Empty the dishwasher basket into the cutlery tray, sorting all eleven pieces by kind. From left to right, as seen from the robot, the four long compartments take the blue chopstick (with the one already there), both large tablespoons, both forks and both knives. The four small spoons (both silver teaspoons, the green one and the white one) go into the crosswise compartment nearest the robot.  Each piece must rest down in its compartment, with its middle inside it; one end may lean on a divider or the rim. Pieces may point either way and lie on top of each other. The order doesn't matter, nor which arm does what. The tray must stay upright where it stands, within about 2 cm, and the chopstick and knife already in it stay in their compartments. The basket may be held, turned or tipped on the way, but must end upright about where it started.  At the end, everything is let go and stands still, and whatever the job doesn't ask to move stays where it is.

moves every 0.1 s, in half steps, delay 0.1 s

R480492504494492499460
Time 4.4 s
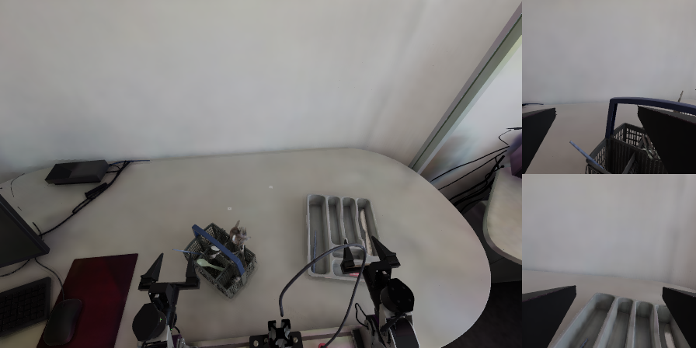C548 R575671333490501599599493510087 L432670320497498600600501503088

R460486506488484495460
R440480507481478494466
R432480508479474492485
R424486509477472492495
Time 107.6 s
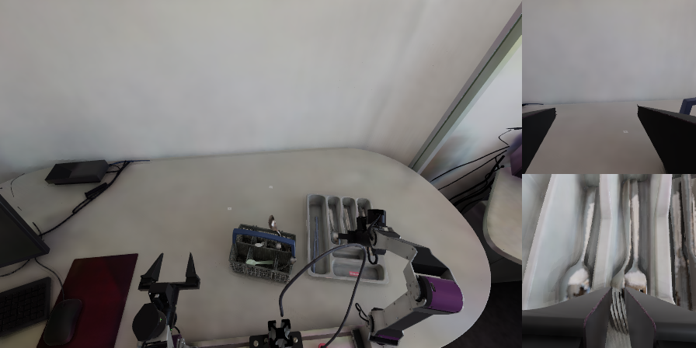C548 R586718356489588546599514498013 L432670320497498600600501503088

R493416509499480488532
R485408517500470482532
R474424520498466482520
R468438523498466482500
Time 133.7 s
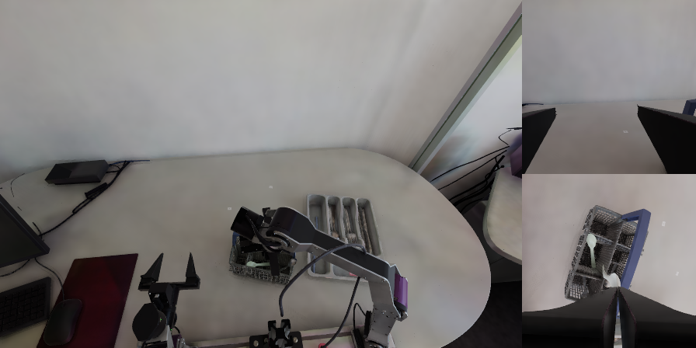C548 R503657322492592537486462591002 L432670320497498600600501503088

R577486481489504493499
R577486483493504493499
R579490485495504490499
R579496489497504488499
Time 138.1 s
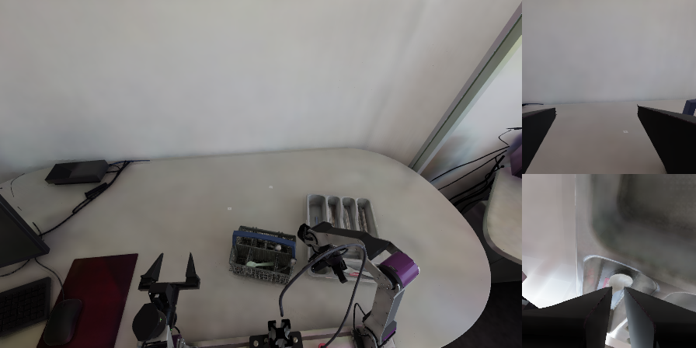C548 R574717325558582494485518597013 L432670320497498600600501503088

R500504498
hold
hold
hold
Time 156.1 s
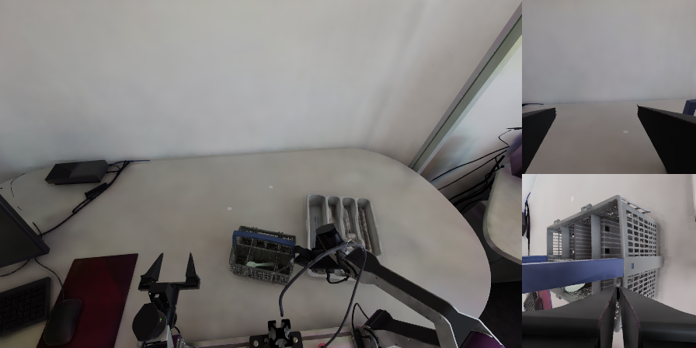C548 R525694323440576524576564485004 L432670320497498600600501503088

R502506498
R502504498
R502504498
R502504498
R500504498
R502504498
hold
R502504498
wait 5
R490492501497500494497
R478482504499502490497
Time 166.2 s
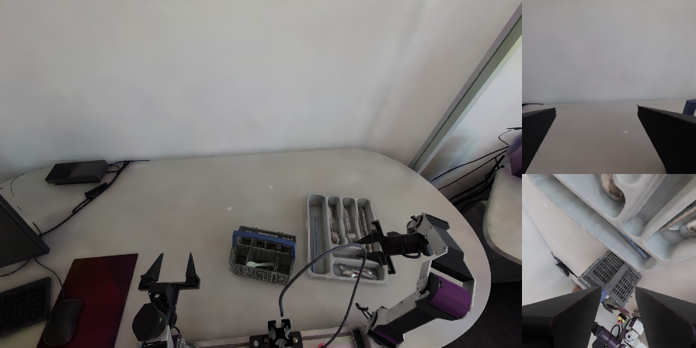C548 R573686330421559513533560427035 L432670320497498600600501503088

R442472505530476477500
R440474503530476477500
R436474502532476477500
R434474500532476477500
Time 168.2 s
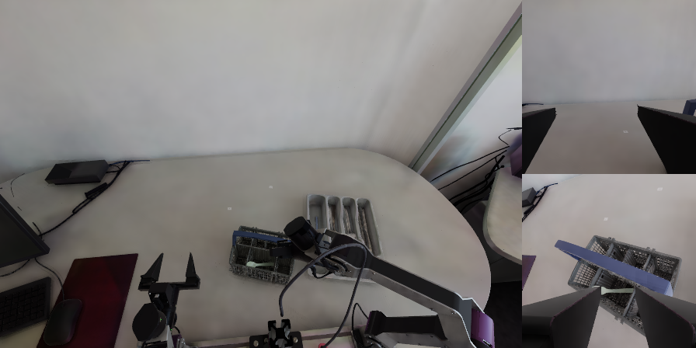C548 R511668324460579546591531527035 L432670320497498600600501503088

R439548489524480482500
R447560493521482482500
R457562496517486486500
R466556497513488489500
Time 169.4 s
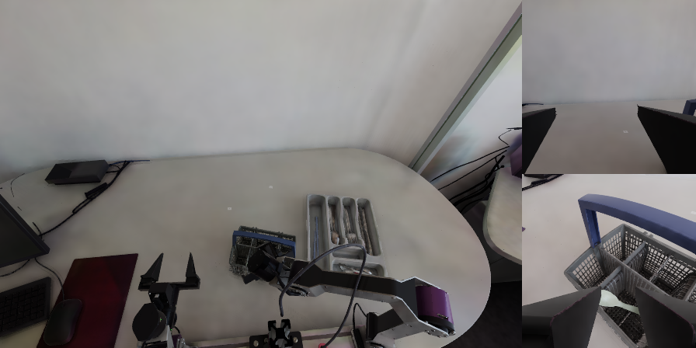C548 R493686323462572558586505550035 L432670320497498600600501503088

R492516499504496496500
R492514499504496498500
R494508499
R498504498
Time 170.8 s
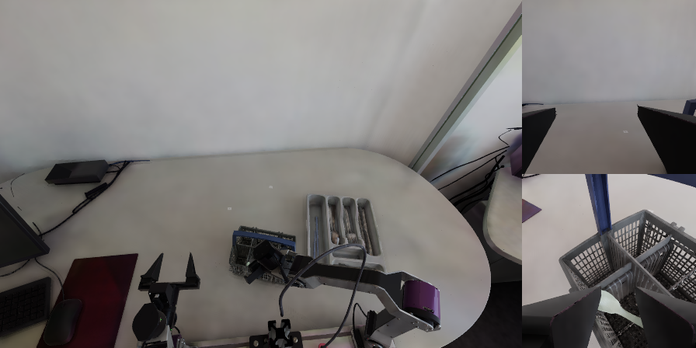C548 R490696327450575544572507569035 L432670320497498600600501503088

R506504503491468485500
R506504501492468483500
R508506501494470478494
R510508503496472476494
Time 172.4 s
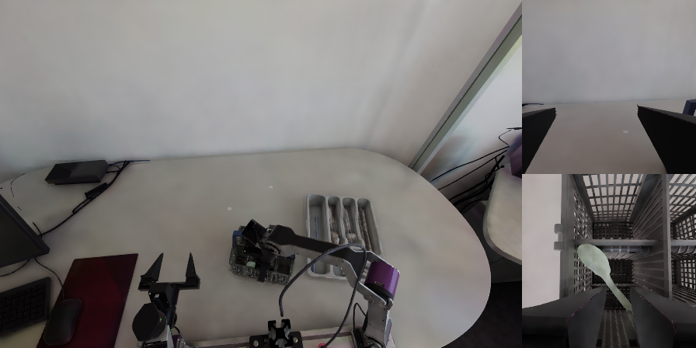C548 R496705326479597512521492598025 L432670320497498600600501503088

hold
hold
hold
R500504496498496500492
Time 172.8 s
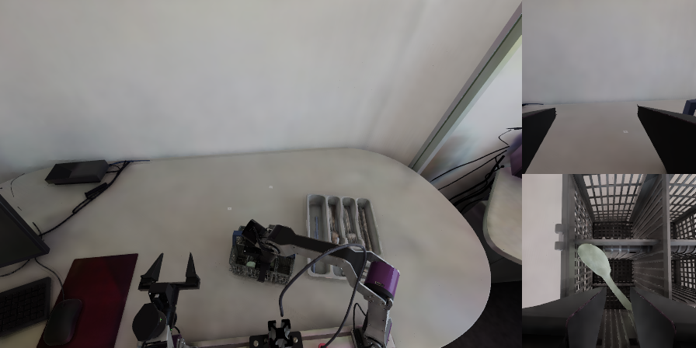C548 R496705326480597512521492598025 L432670320497498600600501503088

R499508494496494498492
R499512494494494499495
R497514494494494499500
R498512498494494499500
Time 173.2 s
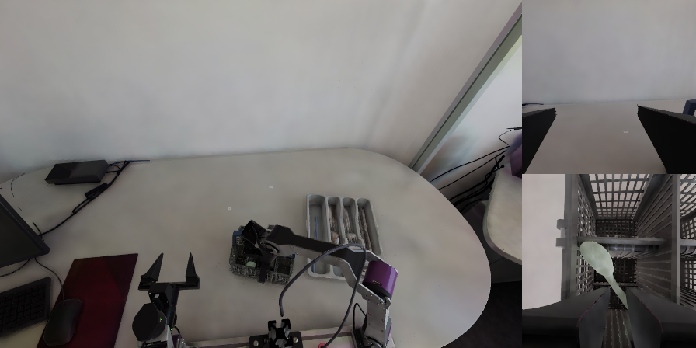C548 R496707325481598509517494598017 L432670320497498600600501503088

R498510498494494499500
R498508500496496498500
R500508500496496500500
R500510502
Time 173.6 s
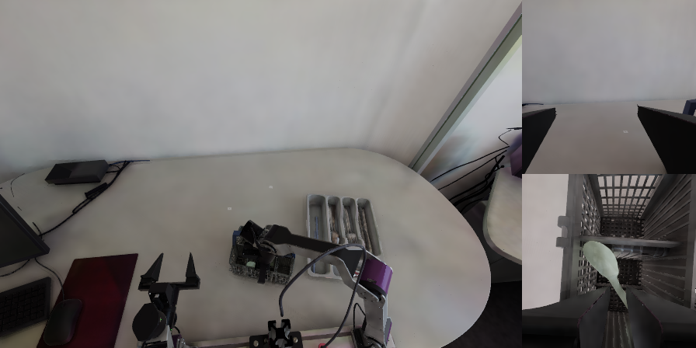C548 R495708325481598506513496599017 L432670320497498600600501503088

R500512502
R500512502
R500510502
R502508504504502500500
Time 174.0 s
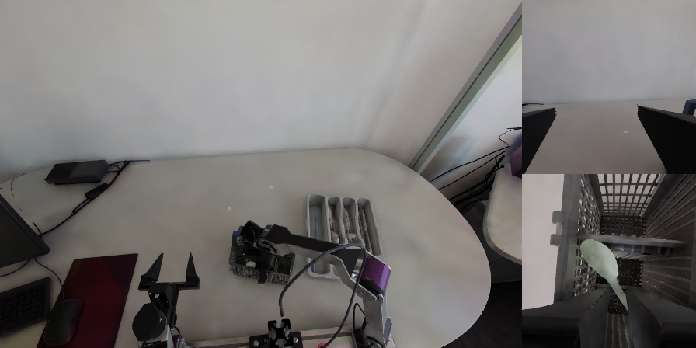C548 R495709325481598506513497599017 L432670320497498600600501503088

R503504506506502499500
R501502508508502499500
R497498508510502499500
R495496507512502499500
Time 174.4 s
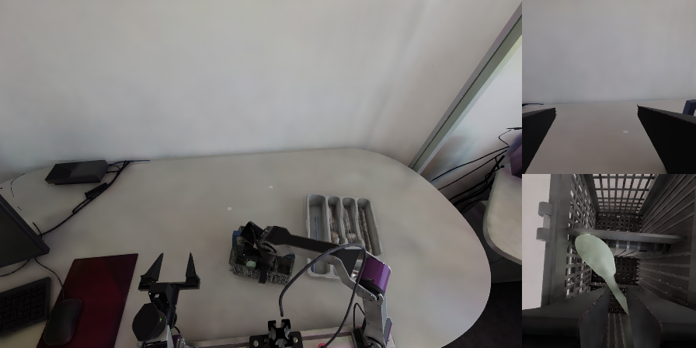C548 R496710326483598510513492599017 L432670320497498600600501503088

R493496509512502499500
R494498505506502501483
R494498503502502504483
R496500502500502504491
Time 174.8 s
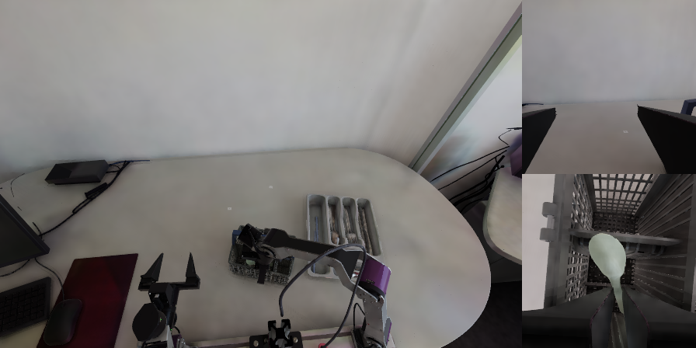C548 R496710327484598515514487598009 L432670320497498600600501503088

R498500502500502502492
R500500502500502502492
hold
hold
hold
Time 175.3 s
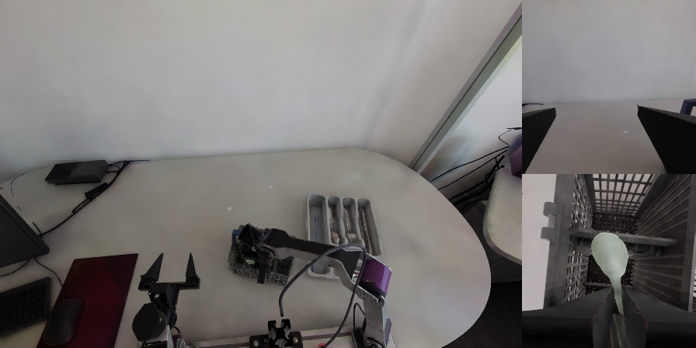C548 R495710327484597515514487598009 L432670320497498600600501503088

hold
R500492498503504506492
R500482496503508514492
R504474496502514522492
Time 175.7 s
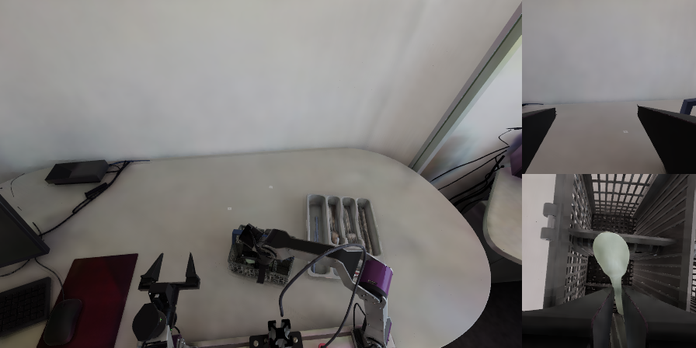C548 R495709327482597517517487598008 L432670320497498600600501503088

R503468494502518526493
R506466495501520530493
R505468493499520534493
R506470495499522534493
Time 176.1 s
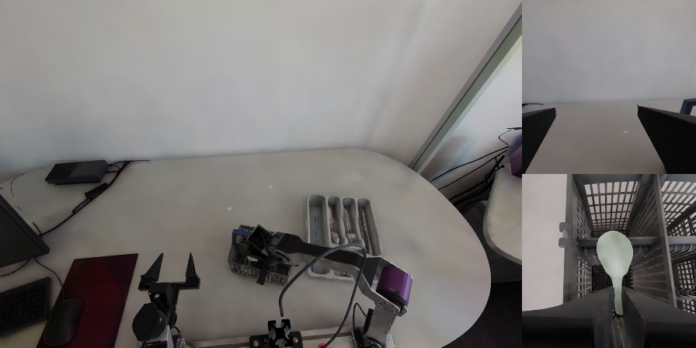C548 R495705326467592520532491594008 L432670320497498600600501503088

R506472495499522532493
R500474496497522532493
R496478498497522532493
R486480499499524530493
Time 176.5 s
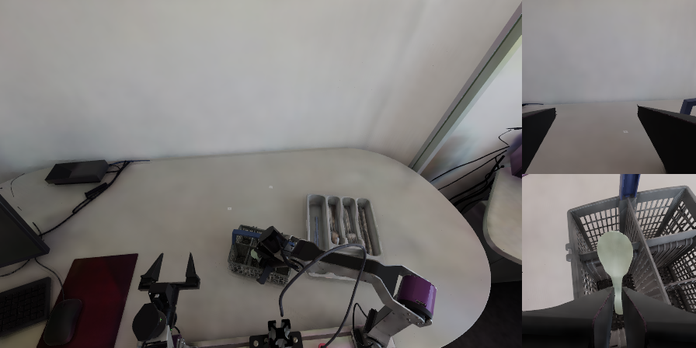C548 R494700326450583526548502588008 L432670320497498600600501503088

R482482498499524530493
R476482496506524528493
R478484496512526523493
R479482490518524519493
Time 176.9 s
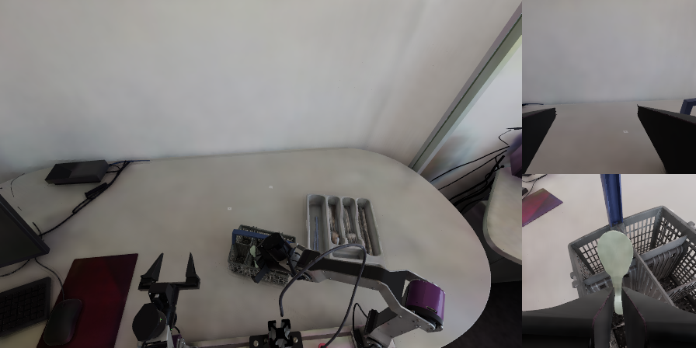C548 R490697326440571537563512577008 L432670320497498600600501503088

R485478489522526516493
R494452482523524510493
R504428478525522506493
R503396486516508501493
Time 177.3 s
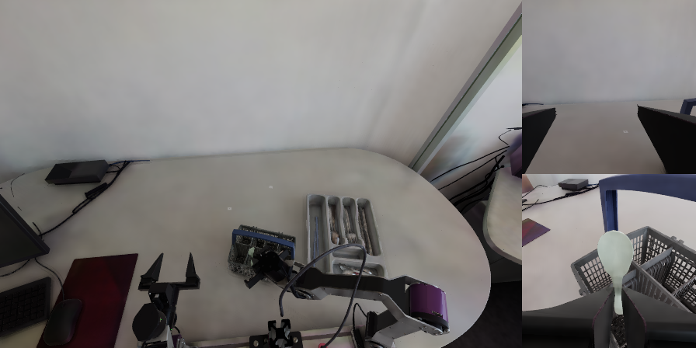C548 R489690324446558561577506564008 L432670320497498600600501503088

R498376496508496497493
R495404507
R495446507
R502490500
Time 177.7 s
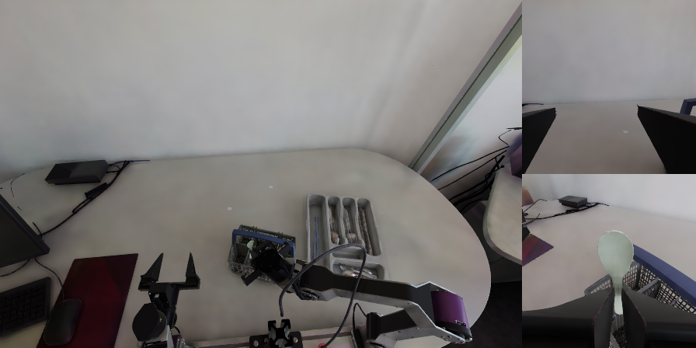C548 R489674324445555562577504564008 L432670320497498600600501503088

R504502500
hold
hold
hold
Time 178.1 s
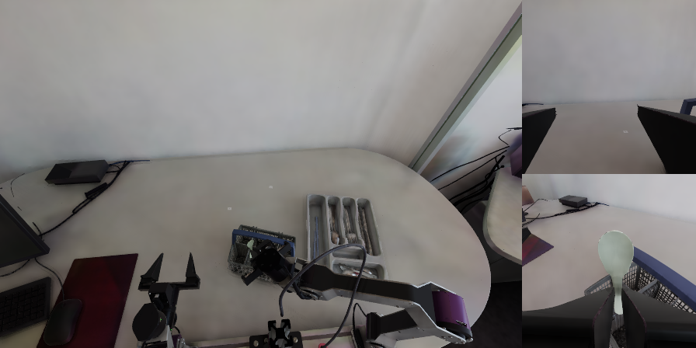C548 R489674324445556562576503565008 L432670320497498600600501503088

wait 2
R518498498495498490493
R538496497492496481493
R558490499490494473493
R566484496489492471493
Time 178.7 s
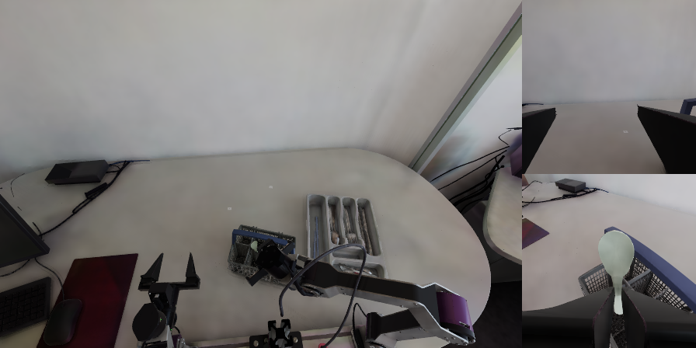C548 R494675323451565558574497567008 L432670320497498600600501503088

R572484496489494469493
R572486494487494469493
R572490492487492469493
R574496491487492467493
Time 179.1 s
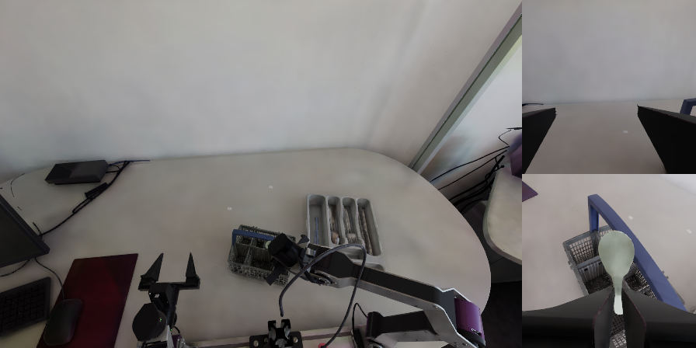C548 R508675322465580549568486572008 L432670320497498600600501503088

R573504489487492469493
R571508490487492469493
R572514492488490473493
R570518494488490475493
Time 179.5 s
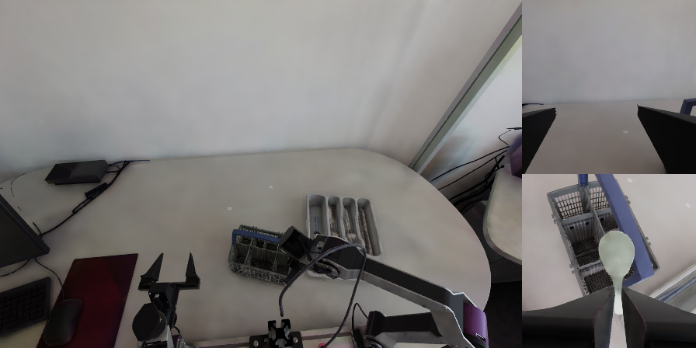C548 R524677319483591537557478579008 L432670320497498600600501503088

R572524498488492477493
R572532498486490477493
R570536500486490477493
R570538502486492479493
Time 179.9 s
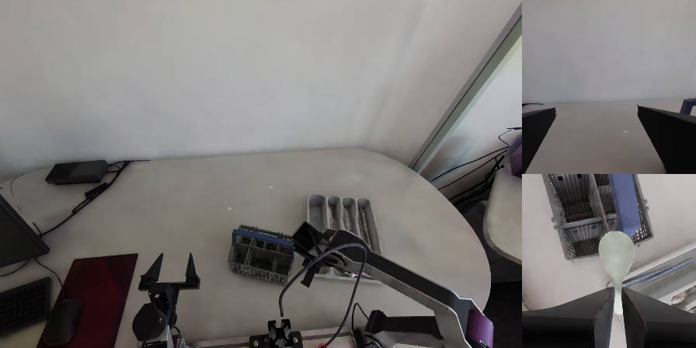C548 R536681319493595530548477585008 L432670320497498600600501503088

R568538502486492479493
R570540502486492477493
R568540502486492477493
R571542504484492475493
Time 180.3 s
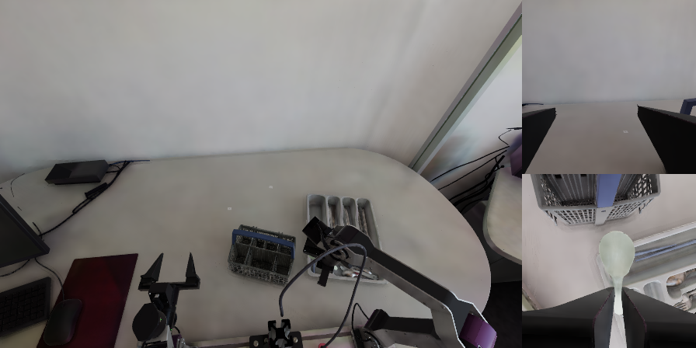C548 R549688320505598521537479590008 L432670320497498600600501503088

R571542504482490474493
R571542504481492472493
R570542502483492469493
R568542502481490470493
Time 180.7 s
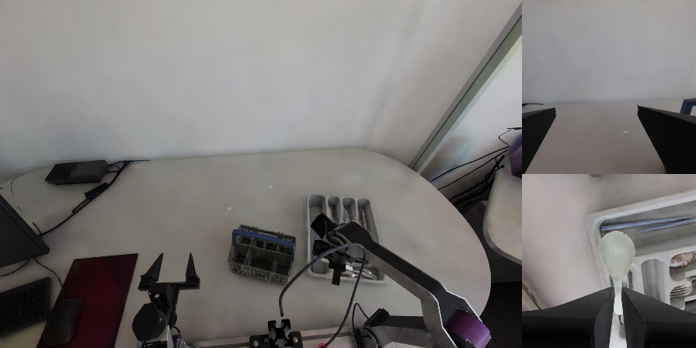C548 R562695321520597511527483595008 L432670320497498600600501503088

R566546500481490472493
R566546500483492471493
R562550502483492471493
R554550503482492474493
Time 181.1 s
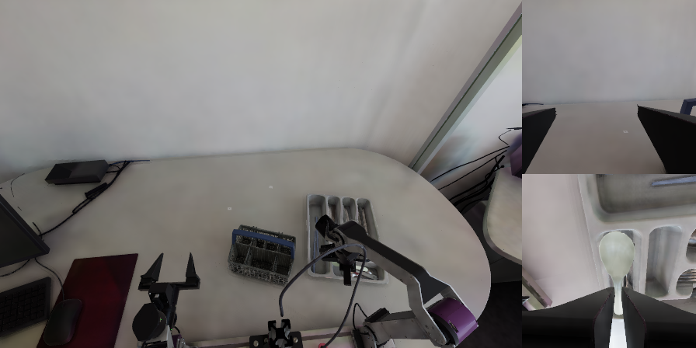C548 R576703321540591502516491598008 L432670320497498600600501503088

R534538503486496483493
R522536504491498487493
R517536507493498489493
R514536505493498489493
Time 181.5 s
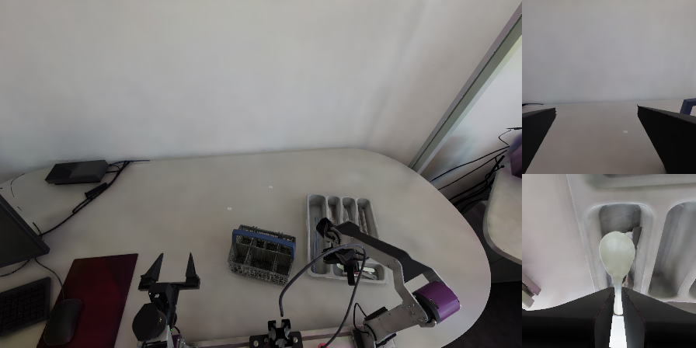C548 R581709322548587497513497599008 L432670320497498600600501503088

R514532505493498491493
R508526503495498494493
R506522501
R504518502
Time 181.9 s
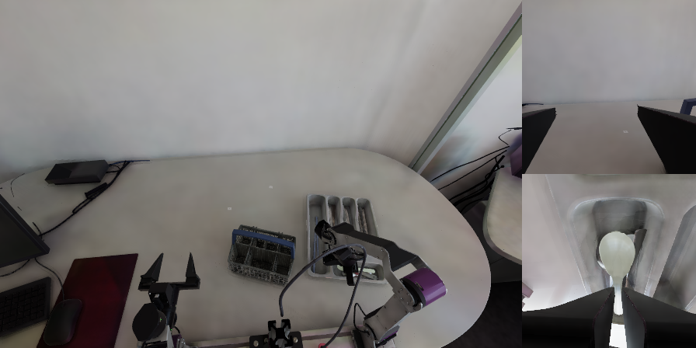C548 R583715323552585494512500599008 L432670320497498600600501503088

R504518502
R504518502500500496493
R504518500
R502512500500500498514
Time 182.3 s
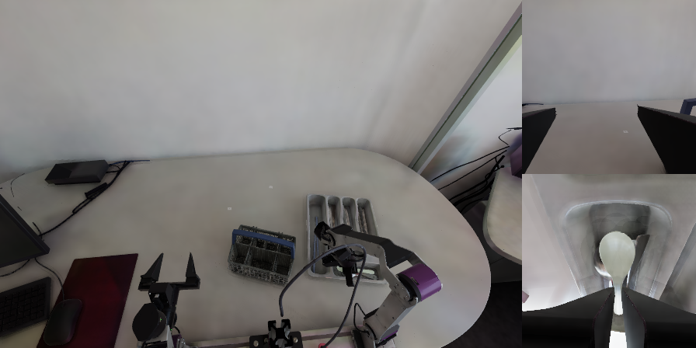C548 R584718323553585493512501599008 L432670320497498600600501503088

R502504502500498498508
R500502502502500500505
hold
hold
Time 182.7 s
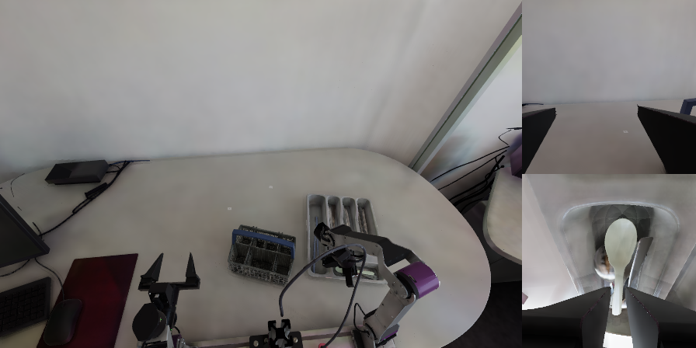C548 R584718323553584493511502599015 L432670320497498600600501503088

hold
hold
R489474507
R477450514502500502500
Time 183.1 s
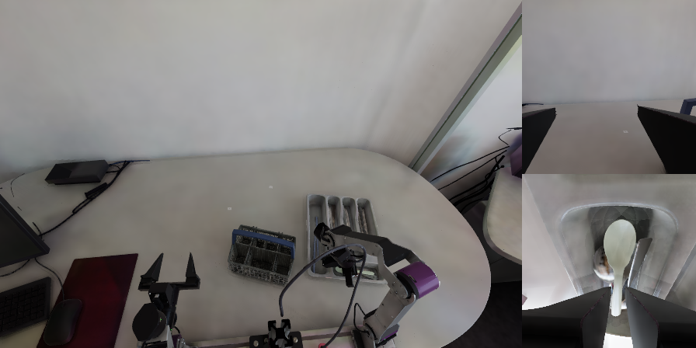C548 R584718322553584492512502599015 L432670320497498600600501503088

R462434525505500510500
R453430532507500515500
R447436533510500519525
R445446531510500521525
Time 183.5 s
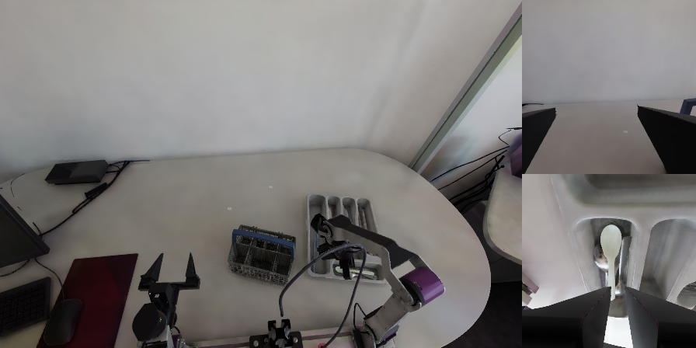C548 R576706327547588495512500599025 L432670320497498600600501503088

R441460531512500527515
R437472532515500533500
R434480526517498535500
R434486522521498534500
